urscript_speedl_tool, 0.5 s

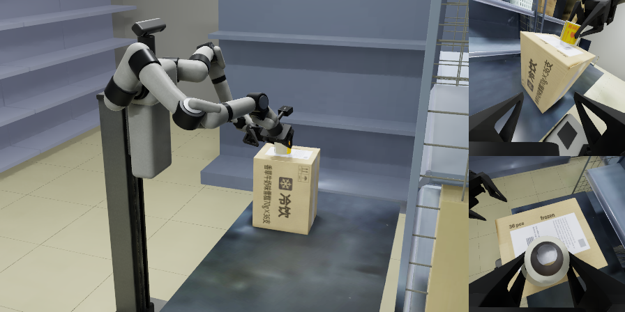R 182 639 1876, 39 77 51, 80 -1 -59, 57. L 131 714 2087, 41 28 -86, -84 -25 -48, 89. Camera 967, 0 34 94, 100 0 0

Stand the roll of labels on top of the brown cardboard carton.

speedl(in_tool([-0.013, 0.001, 0.013, 0.00, 0.00, 0.00]), a=5) # right
rq_move(0) # right
speedl(in_tool([0.000, 0.000, 0.000, 0.00, 0.00, 0.00]), a=5) # left
rq_move(0) # left
